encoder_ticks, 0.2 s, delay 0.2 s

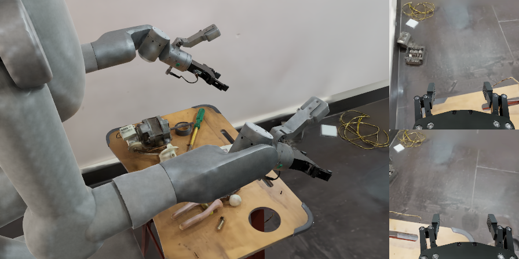R joints 7 9 -4 -88 4 40 7, 570 -223 171, 81 12 -57, 15 -99 1, 69. L joints -8 9 4 -85 -3 39 -9, 567 232 147, 79 -12 -60, -15 -99 0, 69. Camera 44 -714 795, 33 72 -62, 91 -42 0
2133,2151,1997,1051,2093,2498,2127,69,1962,2153,2089,1082,2008,2488,1941,69

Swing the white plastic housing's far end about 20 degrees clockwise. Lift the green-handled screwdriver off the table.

2112,2119,1989,1013,2090,2551,2096,69,1943,2250,2154,1088,2037,2492,1838,69
